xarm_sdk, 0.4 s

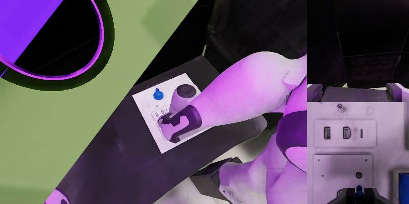R 372 -181 68, 0 1 -100, -12 -99 -1, 11. L 463 259 495, 85 2 -53, 1 -100 -2, 78. Camera 197 71 813, 39 -26 -89, -55 -83 0
right.set_servo_cartesian([371.9, -181.4, 67.8, -179.2, 0.3, -7.1])
right.set_gripper_position(125)
left.set_servo_cartesian([462.6, 258.8, 495.0, -177.7, -58.0, -1.5])
left.set_gripper_position(850)

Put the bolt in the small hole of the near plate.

right.set_servo_cartesian([382.5, -182.6, 45.7, -180.0, -0.3, -7.0])
right.set_gripper_position(0)
left.set_servo_cartesian([462.5, 258.7, 495.1, -177.7, -58.1, -1.5])
